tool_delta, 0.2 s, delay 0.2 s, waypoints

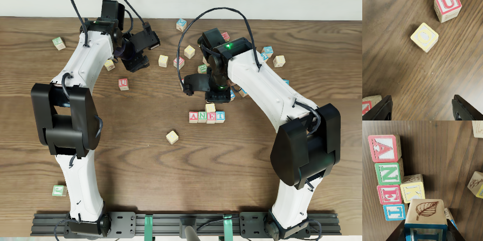R 112 684 319, -2 100 7, 1 -7 100, 30. L -116 691 457, 36 88 31, 49 11 -87, 53. Camera 787, 2 95 32, 100 -2 0

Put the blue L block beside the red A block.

R555475503495496505489 L479448501500507494501
